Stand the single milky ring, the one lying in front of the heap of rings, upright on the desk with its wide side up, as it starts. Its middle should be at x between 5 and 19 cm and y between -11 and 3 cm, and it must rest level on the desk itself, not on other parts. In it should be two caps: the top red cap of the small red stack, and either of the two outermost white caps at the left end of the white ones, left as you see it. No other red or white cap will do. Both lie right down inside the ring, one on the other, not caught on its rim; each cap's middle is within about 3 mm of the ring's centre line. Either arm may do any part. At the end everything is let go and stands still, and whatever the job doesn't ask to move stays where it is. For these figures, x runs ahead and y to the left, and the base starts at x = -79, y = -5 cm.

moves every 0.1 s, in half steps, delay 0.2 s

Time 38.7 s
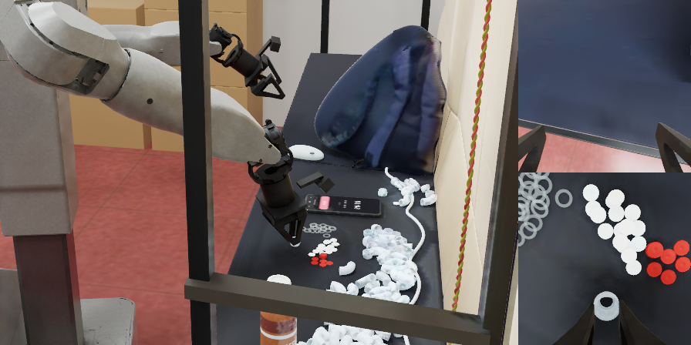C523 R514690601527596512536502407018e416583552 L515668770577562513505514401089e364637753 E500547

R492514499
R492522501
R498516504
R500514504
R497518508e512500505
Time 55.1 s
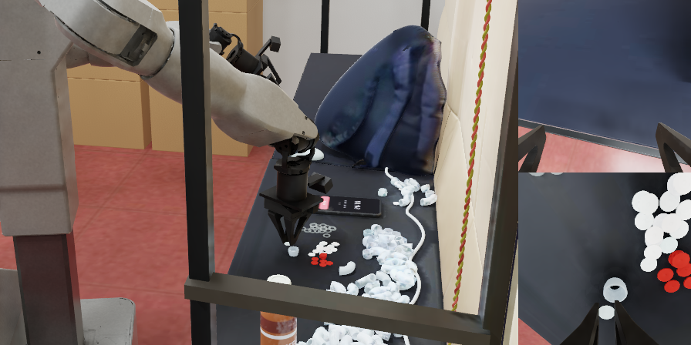C523 R512690599497600500575502434012e434575558 L515668771577562513505514401089e364637753 E500547

R528494506500500494500
R529492508500500494500
R529492512503498492500
R529490512503498492500
R527490508502500494500
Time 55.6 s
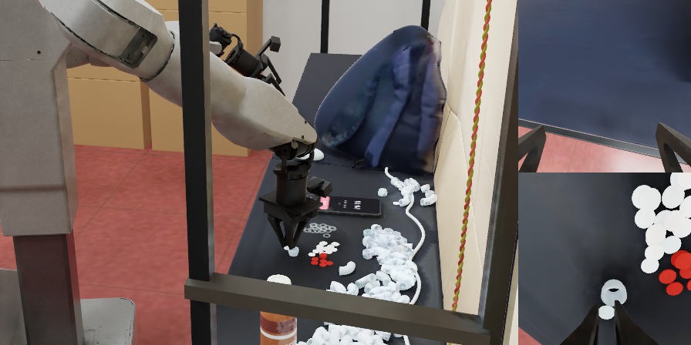C523 R512692598498600500575501434012e434576559 L515668771577562513505514401089e364637753 E500547

R529486508500500494500
R531486509501498492500
R529486508501498492500
R529486510503498492500
R523488508
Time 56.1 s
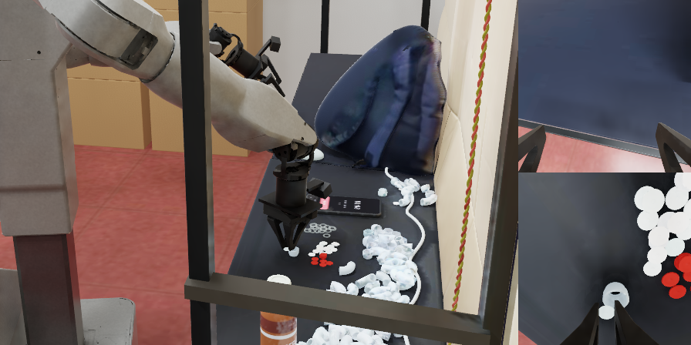C523 R512692598498600500575501434012e434576559 L515668771577562513505514401089e364637753 E500547

R515494507
R508496505
R506498502
R504498500
R504498500
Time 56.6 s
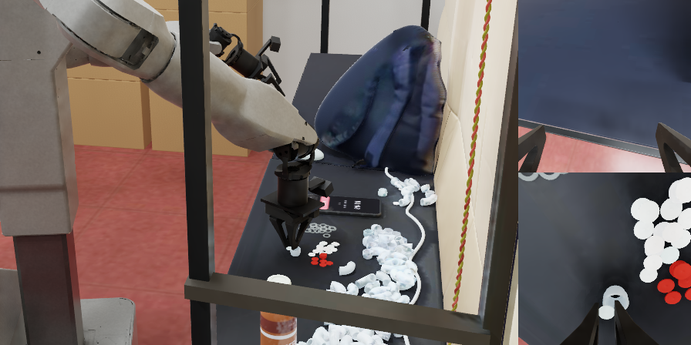C523 R513692599500600500575501434012e434576559 L515668771577562513505514401089e364637753 E500547

hold
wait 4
R502502498
R504500498
R506500500
R506500500
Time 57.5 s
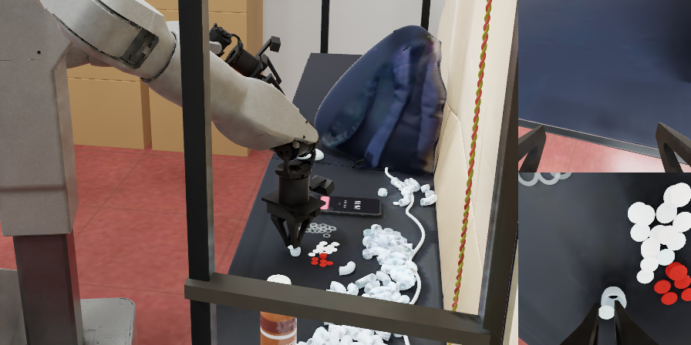C523 R514692599500600501575500434012e434576559 L515668771577562513505514401089e364637753 E500547

R506500500
R504502502
R504502502
R500504502
R500504504
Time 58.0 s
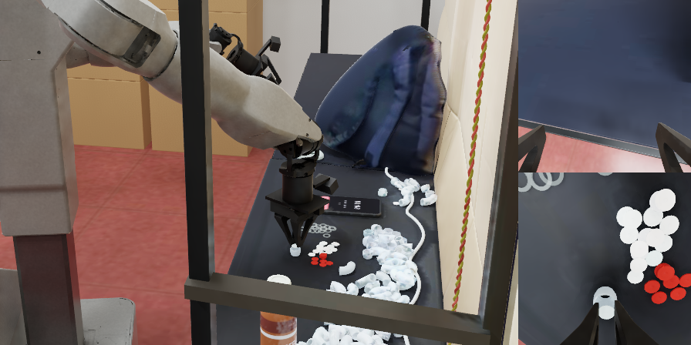C523 R516691599501600501575500434012e435576560 L515668771577562513505514401089e364637753 E500547

R498504502
R498504502
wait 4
R500502500500500500514
R500502500500500502511
R500502500500500502507
hold
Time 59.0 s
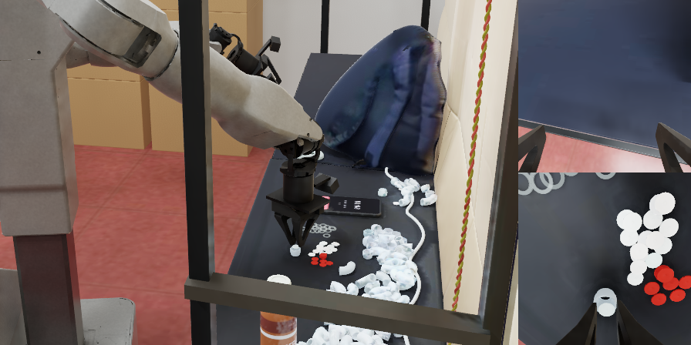C523 R516691599500600501575500434016e435576560 L515668771577562513505514401089e364637753 E500547

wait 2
R498500500
R500498500
R512494495
R525490492498498500500
R541490489498496498500
R547494492500494498500
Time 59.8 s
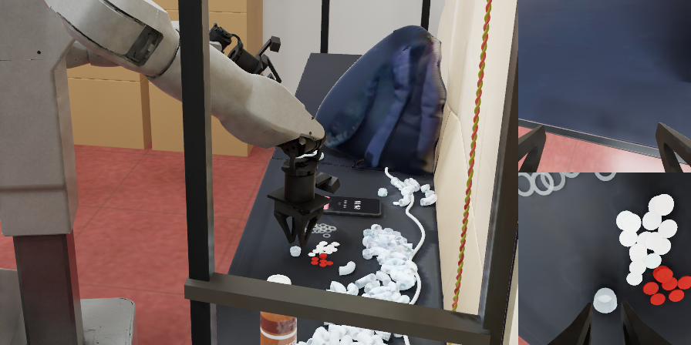C523 R517690599499600501576501435023e436575561 L515668771577562513505514401089e364637753 E500547

R545496494e516514521
R526498498e505518514
R520504500502498498500
R504518494
R506520494
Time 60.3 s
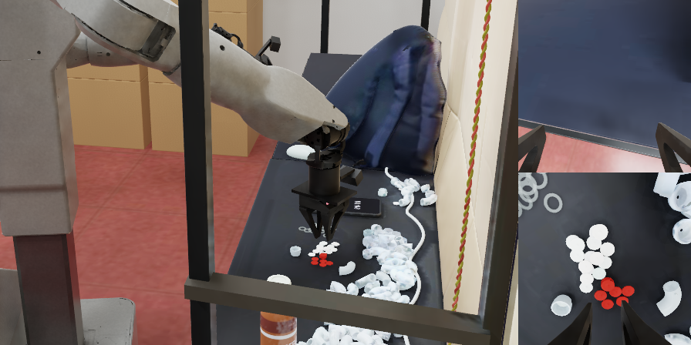C523 R529686596502600500578498437023e440576564 L515668771577562513505514401089e364637753 E500547

R506510500
R502510502
R498514502
R498516502
R496518502
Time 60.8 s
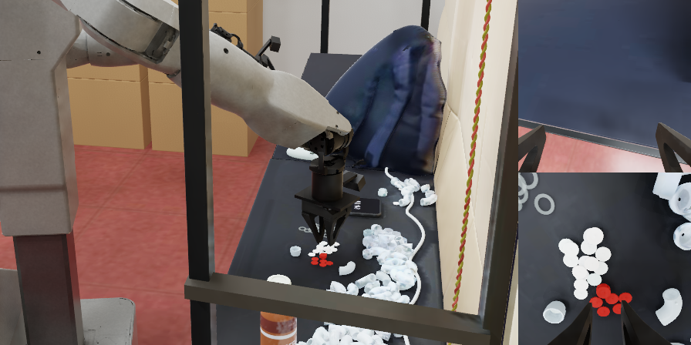C523 R530688596502600501578499438023e441577566 L515668771577562513505514401089e364637753 E500547

R496516502e495520508
R494514502e494520506
R492516501
R492514501
R494510502
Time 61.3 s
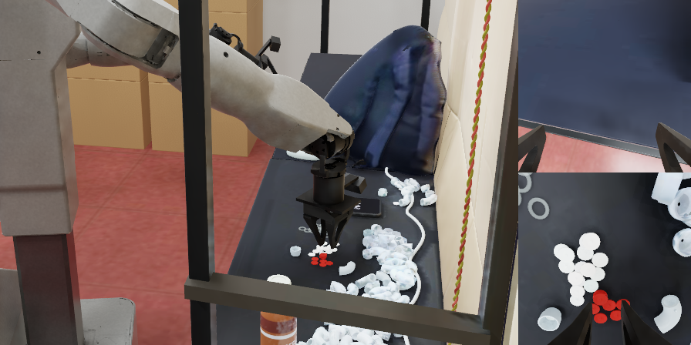C523 R530690596502600501578499438023e441579567 L515668771577562513505514401089e364637753 E500547

R496508502
R498506502
R496506502
R498504502
R498504500
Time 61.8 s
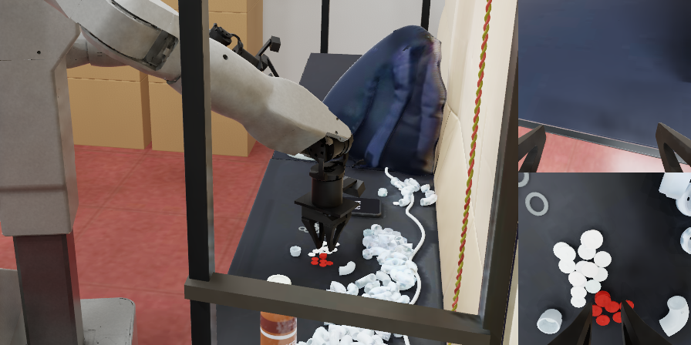C523 R529691596501600500578499438023e441580568 L515668771577562513505514401089e364637753 E500547

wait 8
R500504500
R498508500
R496512500
R496512500
R498512500
R502510500
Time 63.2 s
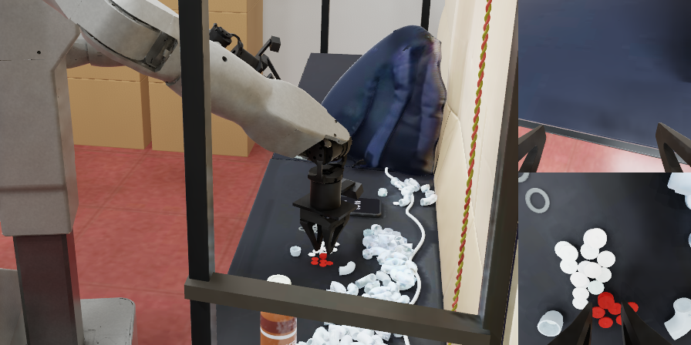C523 R528693596501600501578500438023e441580568 L515668771577562513505514401089e364637753 E500547

R502508500
R502506500
R502504500
R502504498
R502504498
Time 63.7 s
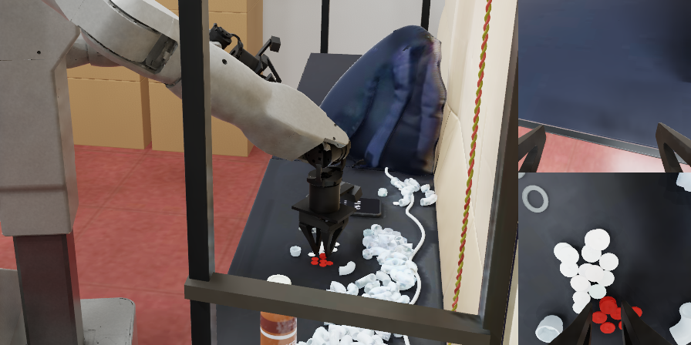C523 R528694595501600501578500438023e441581569 L515668771577562513505514401089e364637753 E500547

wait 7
R500502500500500500491
R500502500500498500491
hold
hold
hold
hold
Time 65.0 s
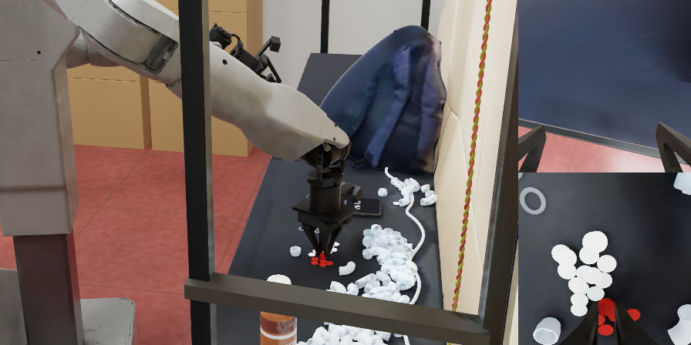C523 R529694596501600501579499438013e441581569 L515668771577562513505514401089e364637753 E500547

R500502500500500502496
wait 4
R500498500
R498496500
R498488498
R498482498
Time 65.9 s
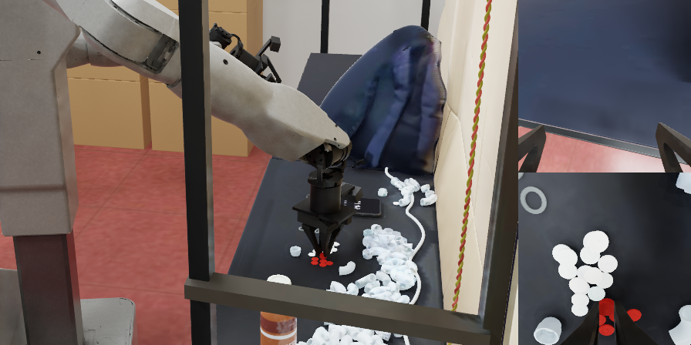C523 R528694596500600501579500438012e441581569 L515668771577562513505514401089e364637753 E500547

R486474499
R480468498500498498500
R468470499500494498500
R464476499
R466482499500496500500
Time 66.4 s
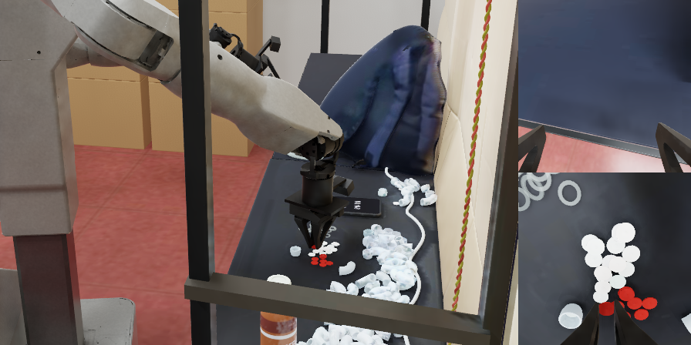C523 R524691598500600500581501441012e439579565 L515668771577562513505514401089e364637753 E500547

R480490496
R484494499
R482498501500498498500
R480500500
R488506497
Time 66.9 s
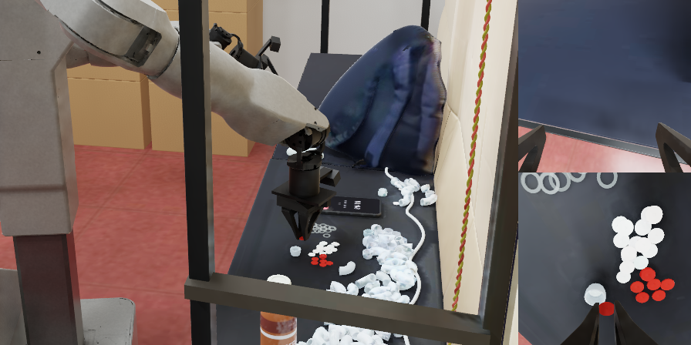C523 R518687599500600500582500443012e435576560 L515668771577562513505514401089e364637753 E500547

R496512494
R500512496
R502510496
R502510502
R502510504
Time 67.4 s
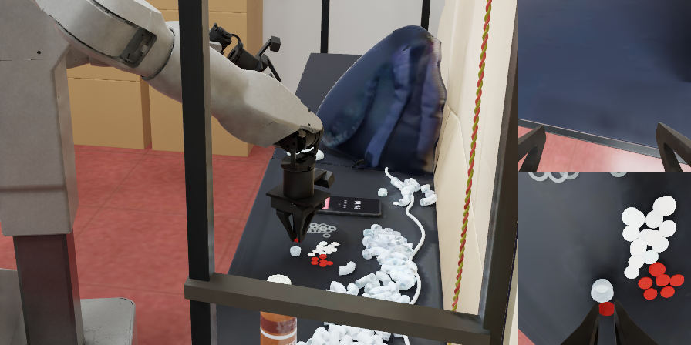C523 R516688598501600500583499444012e433576559 L515668771577562513505514401089e364637753 E500547

R502508502
R502506500
R502504498
R502504498
hold
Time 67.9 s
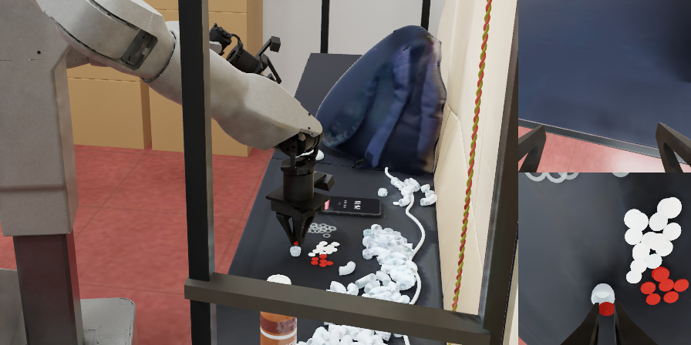C523 R516690598501600500583499444012e434577559 L515668771577562513505514401089e364637753 E500547

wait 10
R498502502
R498504502
R496506502
R494506502
R496506504
R496504500
